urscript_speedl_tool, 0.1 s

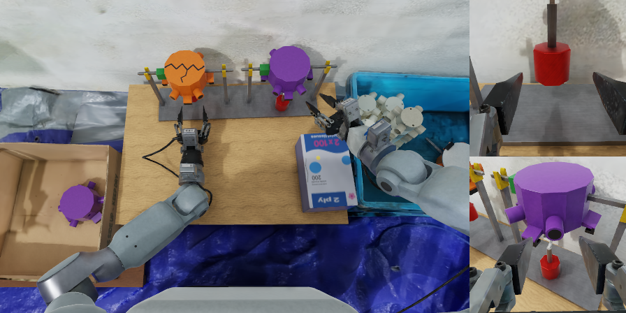R 204 809 397, -48 39 78, 85 1 52, 45. L -145 938 434, -3 5 100, 100 0 3, 65. Camera 1184, -2 96 28, 100 2 0

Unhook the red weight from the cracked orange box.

speedl(in_tool([0.000, 0.000, 0.000, 0.00, 0.00, 0.00]), a=5) # right
rq_move(141) # right
speedl(in_tool([-0.002, 0.009, 0.107, 0.00, 0.00, 0.00]), a=5) # left
rq_move(92) # left
